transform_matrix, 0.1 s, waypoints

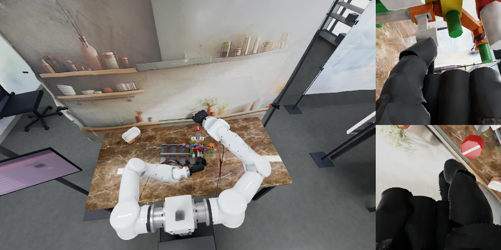R 501 -154 485, 17 29 -94, -97 -13 -21, 0, tips 23 -139 197, 22 -143 178, -24 -127 100, -12 -128 91, 9 -120 81. L 410 -173 151, 87 -36 -33, -25 -91 33, 0, tips -2 144 192, -7 137 181, -28 125 101, -16 123 93, 2 118 87. Camera -116 -40 1262, 62 -4 -79, -9 -100 -2
right matrix: 0.179 -0.970 0.166 0.501 -0.949 -0.126 0.288 -0.154 -0.258 -0.209 -0.943 0.485; gripper: 0.000; thumb: 0.023 -0.139 0.197; index: 0.022 -0.143 0.178; middle: -0.024 -0.127 0.100; ring: -0.012 -0.128 0.091; little: 0.009 -0.120 0.081
left matrix: 0.419 -0.252 0.872 0.410 0.204 -0.910 -0.361 -0.173 0.885 0.329 -0.330 0.151; gripper: 0.000; thumb: -0.002 0.144 0.192; index: -0.007 0.137 0.181; middle: -0.028 0.125 0.101; ring: -0.016 0.123 0.093; little: 0.002 0.118 0.087

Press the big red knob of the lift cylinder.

right matrix: 0.183 -0.968 0.174 0.500 -0.949 -0.127 0.288 -0.154 -0.257 -0.218 -0.942 0.485; index: 0.022 -0.144 0.178
left matrix: 0.416 -0.242 0.877 0.414 0.205 -0.914 -0.350 -0.172 0.886 0.325 -0.330 0.152
